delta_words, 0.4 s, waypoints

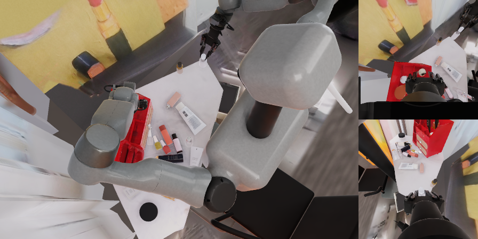R 120 1279 682, -28 87 -41, -81 1 58, 29. L -178 1213 422, 3 94 33, 99 1 -11, 51. Camera 1422, 0 96 27, 100 0 0

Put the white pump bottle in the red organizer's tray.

R left 93 up 99 near 73 ccw 3 tipleft 1 close 29 L right 57 up 36 near 40 tipaway 3 cw 16 tipright 1 close 1
